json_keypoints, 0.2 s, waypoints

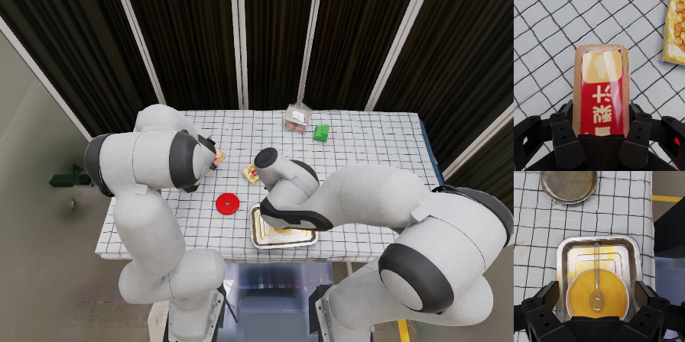R 291 -70 158, 2 -32 -95, -100 -9 1, 85. L 507 273 83, 32 -21 -93, -59 -81 -2, 55. Camera -158 36 1120, 52 3 -85, 6 -100 0
{"right": {"points": [288.8, -30.7, 271.2, 343.6, -64.9, 157.3, 239.1, -74.1, 158.1]}, "left": {"points": [468.7, 297.9, 193.6, 485.0, 242.8, 81.8, 529.1, 303.7, 83.5]}}

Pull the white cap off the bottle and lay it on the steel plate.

{"right": {"points": [288.6, -30.8, 271.3, 343.4, -64.9, 157.3, 238.8, -74.1, 158.2]}, "left": {"points": [457.0, 294.1, 205.7, 483.0, 253.2, 94.5, 503.9, 282.3, 94.5]}}
